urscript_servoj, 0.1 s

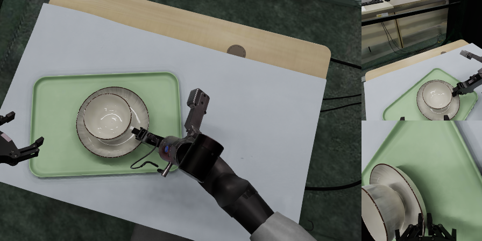R joints 27 -9 -62 -59 105 17 -41, 353 237 45, 19 59 -78, -19 -76 -62, 7. L joints 53 24 -57 -119 -23 24 -59, 262 429 262, 76 -31 -57, -40 -91 -3, 71. Camera 151 82 1076, 25 7 -96, 27 -96 0
servoj([0.4763, -0.1506, -1.0774, -1.0355, 1.8297, 0.2956, -0.7202]) # right
rq_move(230) # right
servoj([0.9188, 0.4115, -0.9966, -2.0848, -0.3933, 0.4120, -1.0240]) # left
rq_move(0) # left

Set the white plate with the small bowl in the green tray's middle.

servoj([0.5013, -0.1735, -1.1266, -0.9924, 1.8503, 0.2669, -0.6837]) # right
rq_move(255) # right
